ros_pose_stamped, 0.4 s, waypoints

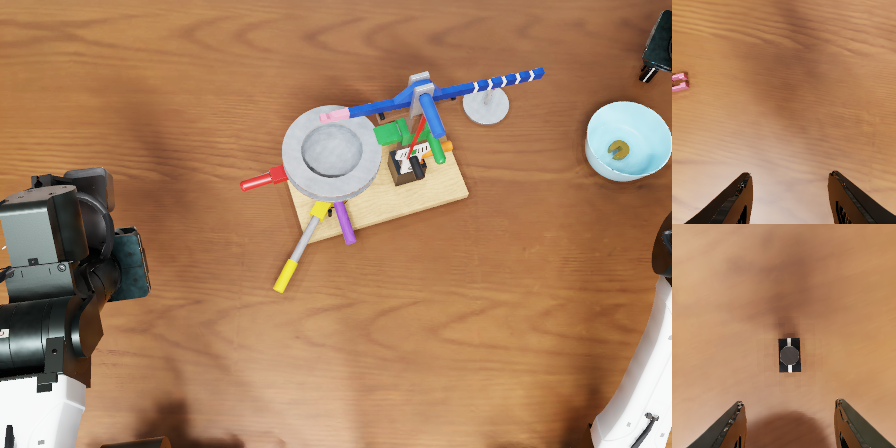R 571 -425 102, 47 -17 -87, -37 -93 -1, 39. L 252 283 200, 56 8 -82, 13 -99 0, 35. Camera 35 35 898, 33 1 -94, 1 -100 0
right_pose: {position: {x: 0.5712, y: -0.4252, z: 0.1025}, orientation: {x: 0.948, y: -0.182, z: 0.256, w: 0.043}}
right_gripper: {position: 0.0386}
left_pose: {position: {x: 0.2523, y: 0.2831, z: 0.1999}, orientation: {x: -0.953, y: -0.064, z: -0.296, w: 0.021}}
left_gripper: {position: 0.0352}

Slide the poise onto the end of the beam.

right_pose: {position: {x: 0.5959, y: -0.4358, z: 0.0529}, orientation: {x: 0.951, y: -0.173, z: 0.252, w: 0.042}}
right_gripper: {position: 0.0394}
left_pose: {position: {x: 0.2522, y: 0.2834, z: 0.2002}, orientation: {x: -0.953, y: -0.064, z: -0.296, w: 0.021}}
left_gripper: {position: 0.0356}
